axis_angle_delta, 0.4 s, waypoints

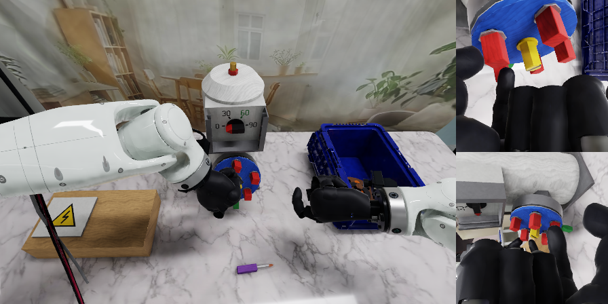R 455 -194 177, 68 14 -72, 0 -98 -19, 29, tips -17 -137 198, -6 -169 192, -30 -138 95, -13 -136 83, 2 -128 80. L 484 17 162, 72 12 -68, -35 -79 -50, 25, tips -32 150 185, -22 173 181, -29 139 86, -18 136 76, 1 130 70. Camera 166 -11 624, 68 0 -73, 0 -100 0

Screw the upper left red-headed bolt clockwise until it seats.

right position: 0.0 0.0 0.0; gripper: 3.3; index: 0.0 0.0 0.0; little: 0.0 0.0 0.0
left position: -0.8 0.3 -1.4; rotation: -0.92 -0.04 0.39 41.4; gripper: 2.8; thumb: 0.1 0.1 0.0; little: 0.0 0.0 0.0
